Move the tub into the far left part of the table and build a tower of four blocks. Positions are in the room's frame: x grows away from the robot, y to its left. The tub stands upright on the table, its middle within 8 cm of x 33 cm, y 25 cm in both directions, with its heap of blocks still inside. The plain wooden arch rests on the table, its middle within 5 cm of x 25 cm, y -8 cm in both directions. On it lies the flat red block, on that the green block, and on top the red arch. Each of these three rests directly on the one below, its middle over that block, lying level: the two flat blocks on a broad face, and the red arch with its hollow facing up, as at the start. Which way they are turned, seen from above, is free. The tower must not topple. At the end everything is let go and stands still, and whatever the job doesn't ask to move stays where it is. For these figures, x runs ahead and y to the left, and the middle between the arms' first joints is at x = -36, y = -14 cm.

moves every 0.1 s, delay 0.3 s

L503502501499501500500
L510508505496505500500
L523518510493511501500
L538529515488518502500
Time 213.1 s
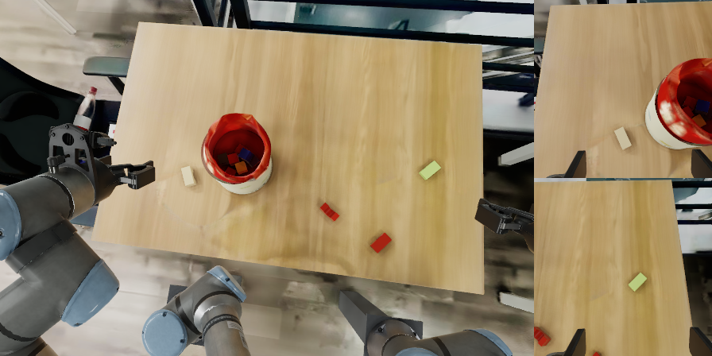C578 R598656270504588547599501489087 L419656290507588547599500486088

L555541519484525504500
L572551520481531506500
L586560519479535509500
L598566514478538512500
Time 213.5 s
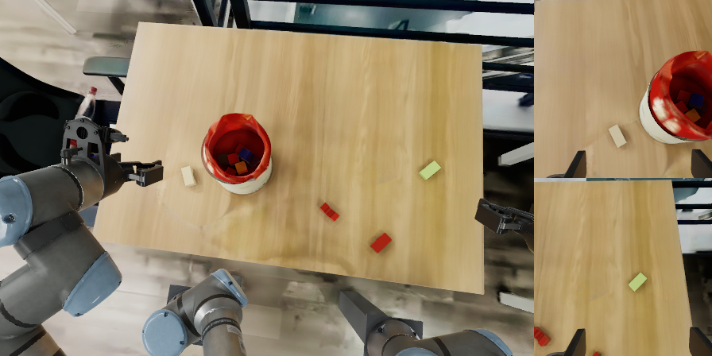C578 R598656270504588547599501489087 L424659292510591541598499479088

L604569508479539514500
L605569500480539516500
L599564494483536516500
L586555490487531514500
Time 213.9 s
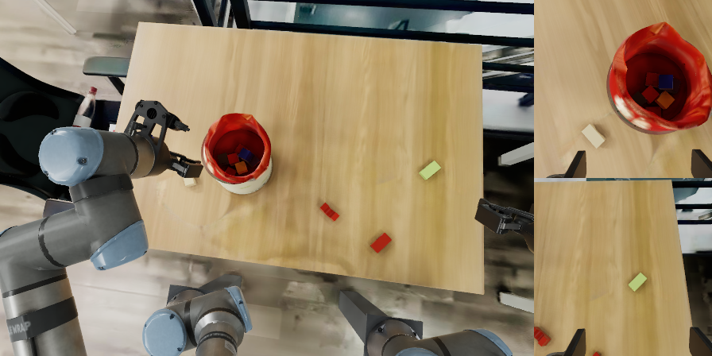C578 R598656270504588547599501489087 L446675297513597519586499449088

L566542490491523511500
L543527492494515507500
L525515495497509504500
L513507498499505502500
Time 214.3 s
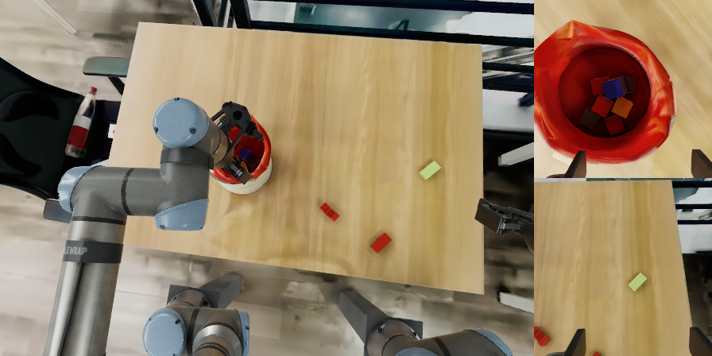C578 R598656270504588547599501489087 L469690296504600503568500427088

L506503499
L503501500
hold
hold
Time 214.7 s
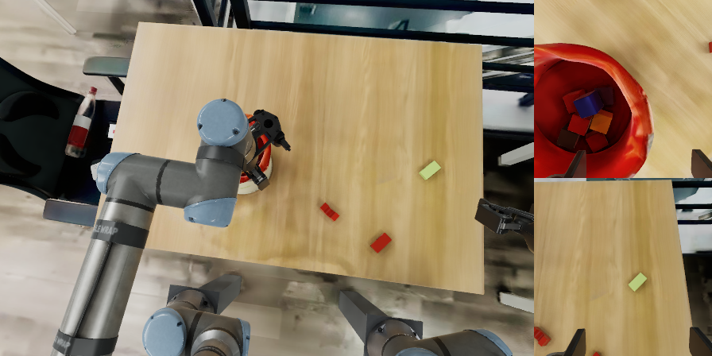C578 R598656270504588547599501489087 L474694295500600500563500422088

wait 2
L500507500
L501513499
L501518499
L501520498
L501522499499499500481
L500523499499499500481
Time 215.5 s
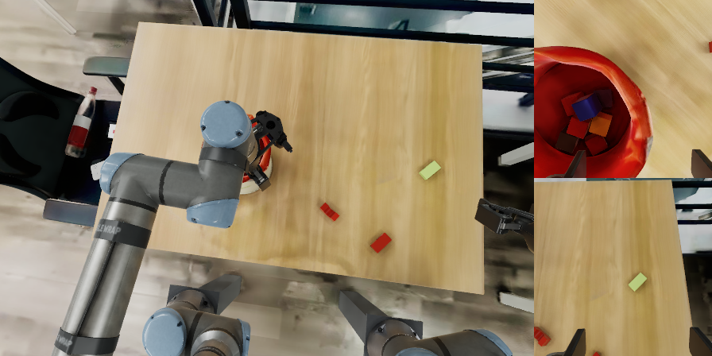C578 R598656270504588547599501489087 L475695295500600500562500422088

L500524499500499500481
L500525500
L500525500
L500525500
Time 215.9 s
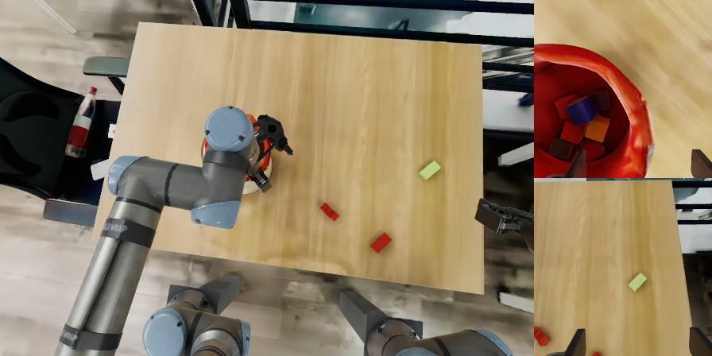C578 R598656270504588547599501489087 L475701295500600500562500422072

L500524500
L500522500
L500519500
L500517500499500500494
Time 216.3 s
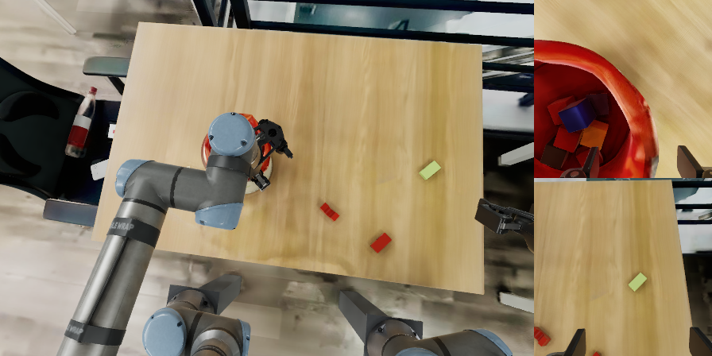C578 R598656270504588547599501489087 L475707295500600500562500422069

L500516500499500500494
L500514500500500500494
L500511500500500500460
L500507500500500500460
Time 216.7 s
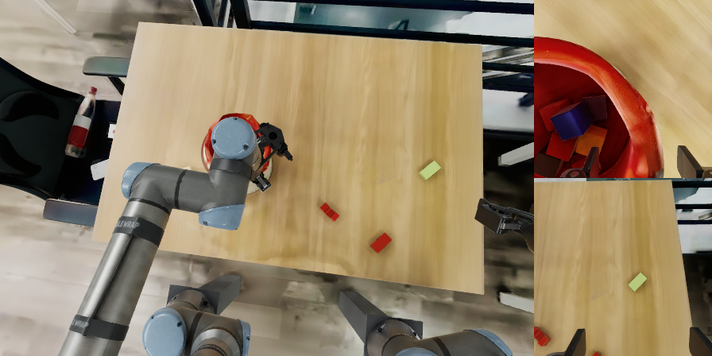C578 R598656270504588547599501489087 L475711295500600500562500422069

L500504500500500500460
L500502500500500500460
L500501500500500500460
L499501500500500500470
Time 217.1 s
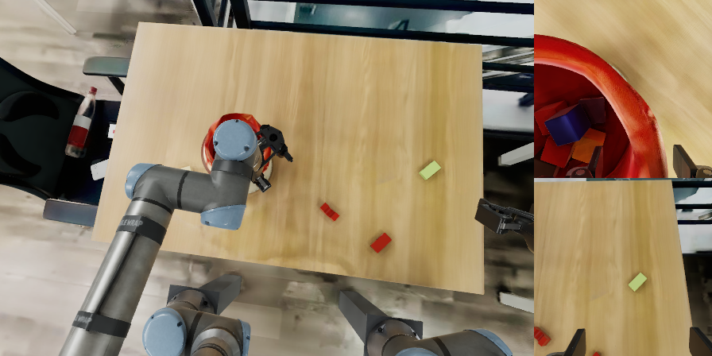C578 R598656270504588547599501489087 L475714295500600500562500422055

L499501500500500500478
L499500500500500500478
L500500500500500500493
hold
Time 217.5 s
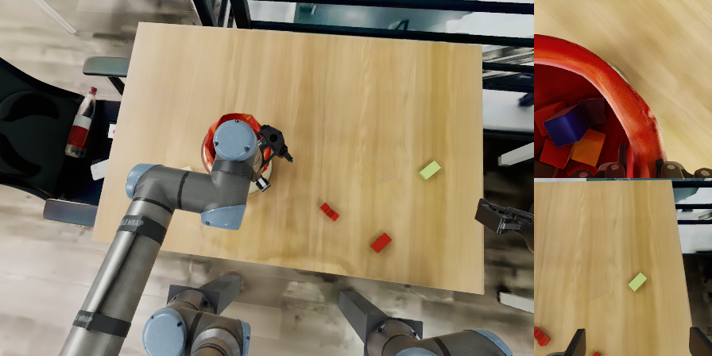C578 R598656270504588547599501489087 L475714295500600500562500422015

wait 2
L499494500
L499488500
L499482500
L500476501
L500475501
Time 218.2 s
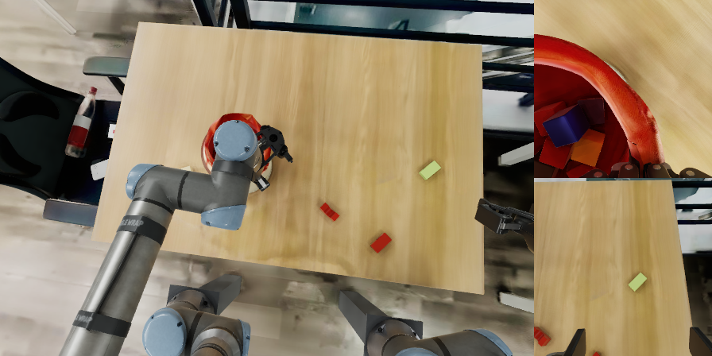C578 R598656270504588547599501489087 L475714294500600500562500422005

L500480501
L500486501
L500491501
L500494501
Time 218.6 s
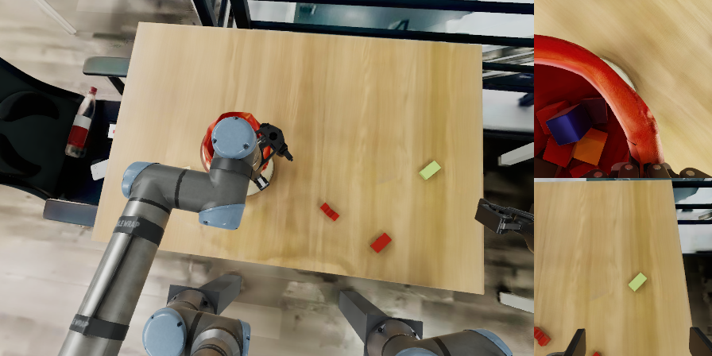C578 R598656270504588547599501489087 L475709294500600500562500422005

L500496501
L500498501
hold
hold
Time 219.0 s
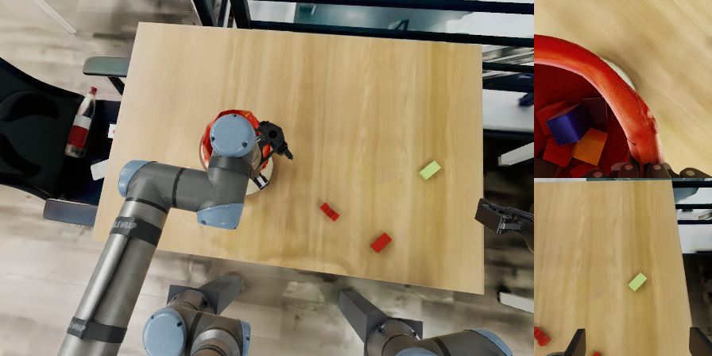C578 R598656270504588547599501489087 L475707295500600500562500422005

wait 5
L499502499
hold
hold
hold
hold
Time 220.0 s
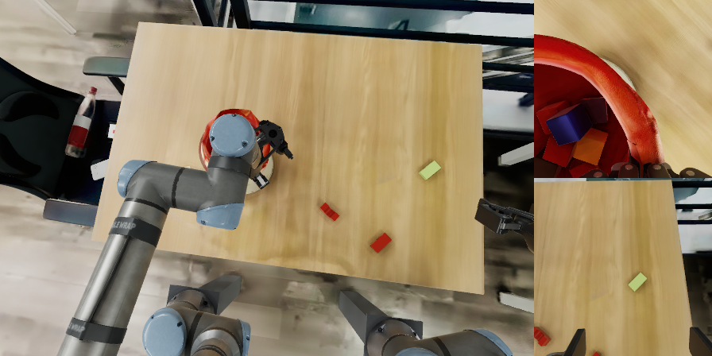C578 R598656270504588547599501489087 L475707295500600500562500422005

hold
L498498508
L490495531
L477491564
L458488600
L437490630
L445493609
